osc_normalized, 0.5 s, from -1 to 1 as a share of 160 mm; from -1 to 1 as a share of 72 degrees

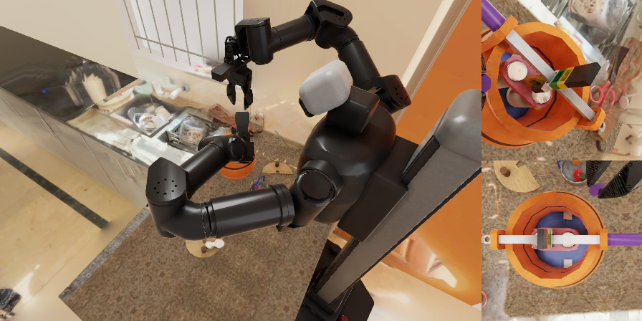R 465 -81 367, 0 -2 -100, 100 6 0, 55. L 384 33 238, 51 -45 -74, -72 -69 -8, 16. Camera -93 565 987, 43 -50 -75, -76 -65 0

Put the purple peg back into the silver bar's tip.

[0.000, 0.000, 0.000, 0.000, 0.000, 0.000, -0.20, 0.203, -0.726, 0.208, -0.241, -0.228, 0.181, 1.00]
